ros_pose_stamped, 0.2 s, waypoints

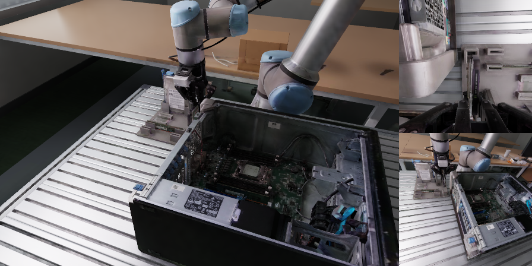R 188 -211 109, -15 6 -99, -2 -100 -6, 16. Camera 960 83 604, -76 -28 -59, -35 94 1
pose: {position: {x: 0.1885, y: -0.2107, z: 0.1095}, orientation: {x: -0.997, y: 0.006, z: 0.076, w: 0.029}}
gripper: {position: 0.0156}

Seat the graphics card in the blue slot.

pose: {position: {x: 0.1888, y: -0.2118, z: 0.1135}, orientation: {x: -0.997, y: 0.007, z: 0.075, w: 0.028}}
gripper: {position: 0.0000}
